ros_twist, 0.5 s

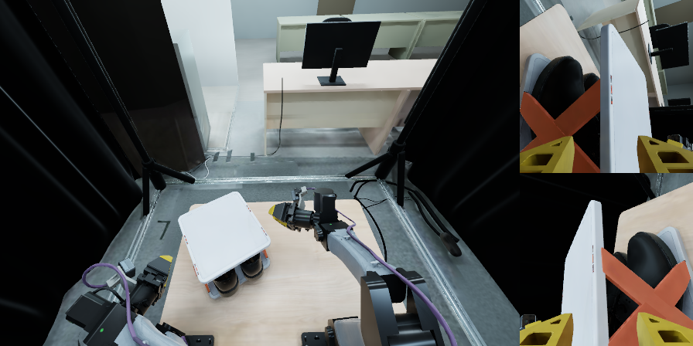R 339 -66 190, 40 86 -31, 13 -39 -91, 37. L 177 253 196, 92 -22 -33, 23 -37 90, 37. Camera -57 -24 796, 70 0 -71, -2 -100 -2

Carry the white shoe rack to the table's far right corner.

right_twist: {linear: {x: 0.001, y: 0.002, z: 0.000}, angular: {x: 0.01, y: -0.01, z: 0.00}}
right_gripper: {position: 0.036}
left_twist: {linear: {x: 0.001, y: 0.001, z: 0.000}, angular: {x: 0.01, y: -0.01, z: 0.00}}
left_gripper: {position: 0.036}
